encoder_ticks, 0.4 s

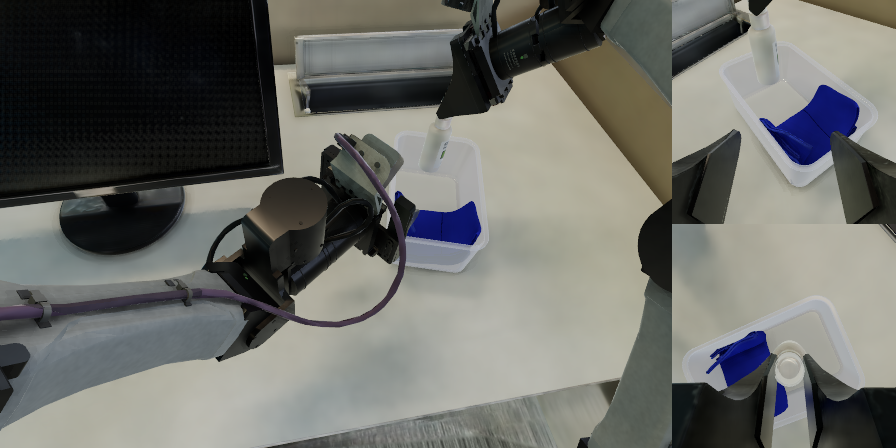R joints -2 123 124 -62 -38 -43, 495 -243 216, 41 61 -68, 79 -60 -6, 21. L joints -51 116 64 50 0 0, 363 -138 176, 63 -77 -3, -77 -63 0, 74. Camera 58 -6 576, 55 -11 -83, -12 -99 6
2021,3446,3462,1340,1611,1559,21,1464,3363,2779,2612,2043,2047,74

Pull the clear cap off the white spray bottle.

2066,3219,3223,1419,1632,1609,0,1459,3386,2834,2581,2038,2047,73
